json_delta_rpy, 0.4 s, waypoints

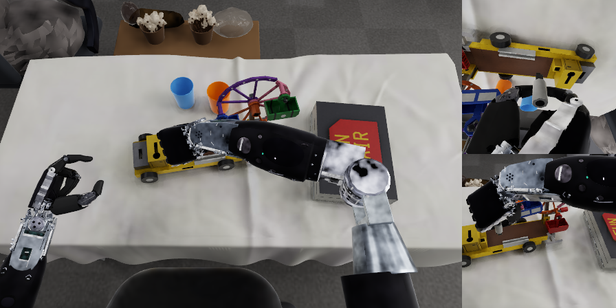R 406 70 146, 41 13 -90, -31 95 -1, 9, tips 28 26 141, 16 57 138, 2 26 75, -14 30 76, -32 34 79. L 346 254 180, 44 -90 7, 83 43 35, 44, tips -16 16 142, -6 82 138, 6 33 70, 22 35 69, 39 39 69. Camera 112 -23 772, 42 0 -91, -1 -100 0

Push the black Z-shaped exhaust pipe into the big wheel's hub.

{"right": {"position": {"x": -18.8, "y": -79.1, "z": 13.5}, "rotation": {"roll": 8.4, "pitch": -14.1, "yaw": 3.5}, "grip": 0.00, "thumb": {"thumb_x": 0.0, "thumb_y": -0.1, "thumb_z": 0.0}, "middle": {"middle_x": 0.0, "middle_y": 0.0, "middle_z": -0.1}}, "left": {"position": {"x": 51.5, "y": -77.9, "z": 24.6}, "rotation": {"roll": 2.3, "pitch": 7.1, "yaw": -4.0}, "grip": 0.41, "thumb": {"thumb_x": 0.0, "thumb_y": 0.4, "thumb_z": -0.1}, "index": {"index_x": 0.0, "index_y": -0.3, "index_z": 0.0}}}
